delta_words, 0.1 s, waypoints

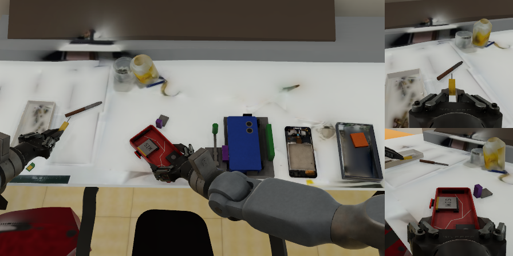R -85 956 530, -58 53 63, 74 0 68, 84. L -369 921 584, 32 53 78, 93 0 -38, 13. Camera 965, 0 84 54, 100 0 0

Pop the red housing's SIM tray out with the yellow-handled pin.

R right 1 away 1 cw 1 close 42 L left 52 up 2 away 35 ccw 8 close 13
